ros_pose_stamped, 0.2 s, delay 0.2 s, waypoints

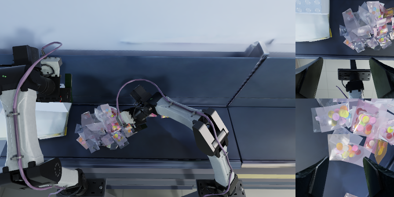R 282 101 69, -22 62 -75, 83 53 19, 64. L 274 363 312, 47 2 -88, 1 -100 -2, 87. Camera -83 35 898, 53 -1 -85, 1 -100 2
right_pose: {position: {x: 0.2816, y: 0.1011, z: 0.0694}, orientation: {x: -0.421, y: -0.836, z: -0.244, w: 0.255}}
right_gripper: {position: 0.0638}
left_pose: {position: {x: 0.2745, y: 0.3633, z: 0.3125}, orientation: {x: -0.970, y: -0.004, z: -0.244, w: 0.009}}
left_gripper: {position: 0.0870}

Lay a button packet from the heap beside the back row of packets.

right_pose: {position: {x: 0.2736, y: 0.1031, z: 0.0674}, orientation: {x: -0.415, y: -0.837, z: -0.232, w: 0.270}}
right_gripper: {position: 0.0631}
